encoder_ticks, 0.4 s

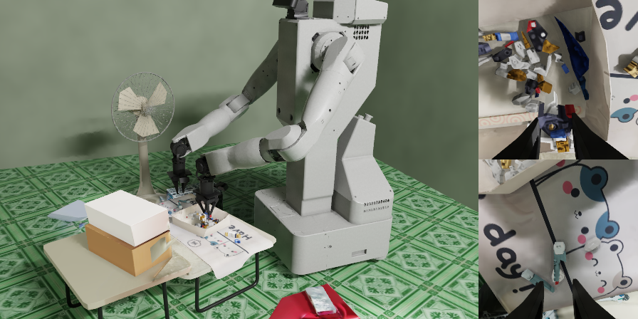R joints -30 -31 52 74 38 -30 73, 569 -178 91, 0 1 -100, 100 1 0, 24. L joints 48 30 -88 -80 -38 -7 67, 506 56 86, 0 0 -100, -43 90 0, 28. Camera 958 1705 940, -32 -88 -34, -94 34 0
1709,1695,2637,2895,2481,1704,2881,24,2598,2386,1051,1134,1615,1972,2810,28

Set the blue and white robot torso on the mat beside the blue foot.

1731,1709,2621,2916,2469,1656,2877,24,2586,2427,1064,1104,1626,2008,2807,25
